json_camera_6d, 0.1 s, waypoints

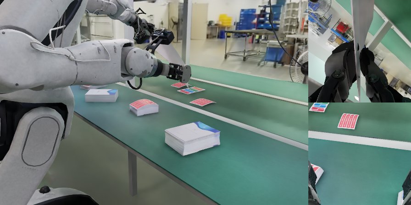R 76 -104 891, 62 4 78, 76 21 -62, 120. L 3 -330 1308, 71 47 52, -70 47 54, 2. Camera 370, 0 -95 -31
{"right": {"position": [0.076, -0.104, 0.891], "rotation": [0.187, -0.977, -0.105, 0.758, 0.212, -0.616], "gripper": 0.120}, "left": {"position": [0.003, -0.330, 1.308], "rotation": [-0.007, 0.749, -0.662, -0.701, 0.469, 0.538], "gripper": 0.002}}

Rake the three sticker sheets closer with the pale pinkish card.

{"right": {"position": [0.076, -0.104, 0.891], "rotation": [0.187, -0.977, -0.105, 0.758, 0.212, -0.616], "gripper": 0.120}, "left": {"position": [0.005, -0.346, 1.310], "rotation": [-0.002, 0.755, -0.655, -0.697, 0.469, 0.543], "gripper": 0.000}}
